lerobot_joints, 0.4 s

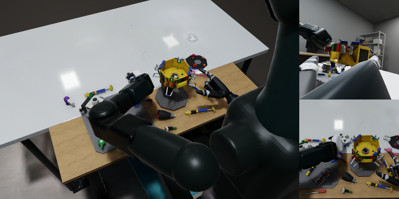R joints 0 -8 4 -5 -16 -17 2, 406 -117 152, 55 75 35, 77 -63 12, 96, tips -20 14 210, -14 127 207, -28 67 143, -46 80 131, -69 89 130. L joints -64 28 -75 14 70 -6 -39, 550 133 45, 36 32 -88, 65 -76 -1, 16, tips 9 75 217, 2 113 213, 16 73 153, 34 84 140, 58 94 142. Camera -140 383 901, 56 -28 -78, -45 -89 0
{"right_j1.pos": -0.5, "right_j2.pos": -7.8, "right_j3.pos": 4.5, "right_j4.pos": -4.9, "right_j5.pos": -15.9, "right_j6.pos": -16.8, "right_j7.pos": 2.4, "right_grip.pos": 100, "right_thumb_x.pos": -20.4, "right_thumb_y.pos": 13.7, "right_thumb_z.pos": 210.1, "right_index_x.pos": -14.3, "right_index_y.pos": 127.4, "right_index_z.pos": 207.4, "right_middle_x.pos": -27.9, "right_middle_y.pos": 66.7, "right_middle_z.pos": 143.0, "right_ring_x.pos": -45.8, "right_ring_y.pos": 80.1, "right_ring_z.pos": 131.0, "right_little_x.pos": -69.1, "right_little_y.pos": 89.4, "right_little_z.pos": 129.7, "left_j1.pos": -63.6, "left_j2.pos": 27.9, "left_j3.pos": -74.8, "left_j4.pos": 14.5, "left_j5.pos": 69.7, "left_j6.pos": -5.6, "left_j7.pos": -38.6, "left_grip.pos": 17, "left_thumb_x.pos": 8.5, "left_thumb_y.pos": 75.5, "left_thumb_z.pos": 217.2, "left_index_x.pos": 2.2, "left_index_y.pos": 112.8, "left_index_z.pos": 213.0, "left_middle_x.pos": 15.7, "left_middle_y.pos": 73.3, "left_middle_z.pos": 152.6, "left_ring_x.pos": 34.2, "left_ring_y.pos": 84.0, "left_ring_z.pos": 140.3, "left_little_x.pos": 58.2, "left_little_y.pos": 94.3, "left_little_z.pos": 142.2}

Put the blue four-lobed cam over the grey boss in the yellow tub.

{"right_j1.pos": -0.5, "right_j2.pos": -7.8, "right_j3.pos": 4.5, "right_j4.pos": -4.9, "right_j5.pos": -15.9, "right_j6.pos": -16.8, "right_j7.pos": 2.4, "right_grip.pos": 100, "right_thumb_x.pos": -20.4, "right_thumb_y.pos": 13.7, "right_thumb_z.pos": 210.1, "right_index_x.pos": -14.3, "right_index_y.pos": 127.4, "right_index_z.pos": 207.4, "right_middle_x.pos": -27.9, "right_middle_y.pos": 66.7, "right_middle_z.pos": 143.0, "right_ring_x.pos": -45.7, "right_ring_y.pos": 80.1, "right_ring_z.pos": 131.0, "right_little_x.pos": -69.1, "right_little_y.pos": 89.4, "right_little_z.pos": 129.7, "left_j1.pos": -63.1, "left_j2.pos": 27.7, "left_j3.pos": -75.0, "left_j4.pos": 15.4, "left_j5.pos": 70.0, "left_j6.pos": -5.5, "left_j7.pos": -37.8, "left_grip.pos": 24, "left_thumb_x.pos": 8.7, "left_thumb_y.pos": 76.3, "left_thumb_z.pos": 217.0, "left_index_x.pos": 2.3, "left_index_y.pos": 112.3, "left_index_z.pos": 212.9, "left_middle_x.pos": 15.7, "left_middle_y.pos": 73.3, "left_middle_z.pos": 152.6, "left_ring_x.pos": 34.2, "left_ring_y.pos": 84.0, "left_ring_z.pos": 140.3, "left_little_x.pos": 58.2, "left_little_y.pos": 94.3, "left_little_z.pos": 142.2}
